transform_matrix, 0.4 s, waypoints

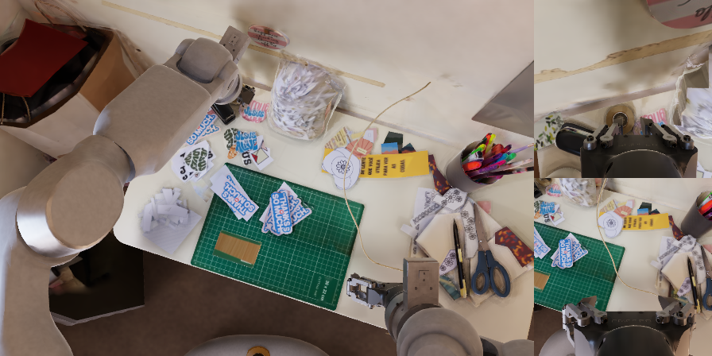R 321 -216 171, 34 0 -94, 2 -100 0, 94. L 695 41 29, 26 -16 -95, -50 -86 0, 27. Camera 267 -24 1103, 22 1 -97, 3 -100 0
right matrix: 0.939 0.019 0.345 0.321 0.018 -1.000 0.005 -0.216 0.345 0.002 -0.939 0.171; gripper: 0.094
left matrix: 0.822 -0.505 0.264 0.695 -0.480 -0.863 -0.155 0.041 0.307 0.001 -0.952 0.029; gripper: 0.027

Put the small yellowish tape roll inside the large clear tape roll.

left matrix: 0.822 -0.505 0.263 0.697 -0.481 -0.863 -0.156 0.042 0.306 0.002 -0.952 0.007; gripper: 0.026
